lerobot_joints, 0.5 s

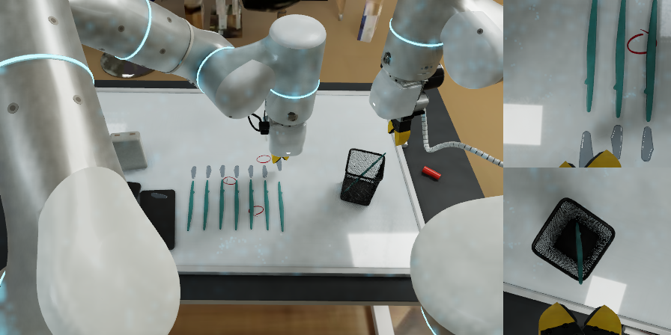R joints -117 77 -12 110 -70 26 10, 697 -310 164, 0 0 -100, 97 25 -1, 17. L joints 137 31 -1 97 68 41 33, 740 -65 48, 1 0 -100, 2 100 0, 7. Camera 61 34 836, 64 -3 -77, -3 -100 1
{"right_j1.pos": -116.7, "right_j2.pos": 76.8, "right_j3.pos": -12.2, "right_j4.pos": 109.8, "right_j5.pos": -69.8, "right_j6.pos": 25.5, "right_j7.pos": 10.4, "right_grip.pos": 12, "left_j1.pos": 137.1, "left_j2.pos": 30.7, "left_j3.pos": -1.2, "left_j4.pos": 96.9, "left_j5.pos": 67.7, "left_j6.pos": 41.2, "left_j7.pos": 32.5, "left_grip.pos": 5}

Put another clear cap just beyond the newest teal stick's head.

{"right_j1.pos": -115.1, "right_j2.pos": 74.7, "right_j3.pos": -14.0, "right_j4.pos": 110.2, "right_j5.pos": -72.3, "right_j6.pos": 27.2, "right_j7.pos": 8.5, "right_grip.pos": 12, "left_j1.pos": 137.5, "left_j2.pos": 29.1, "left_j3.pos": 0.5, "left_j4.pos": 96.7, "left_j5.pos": 68.3, "left_j6.pos": 43.6, "left_j7.pos": 31.8, "left_grip.pos": 0}
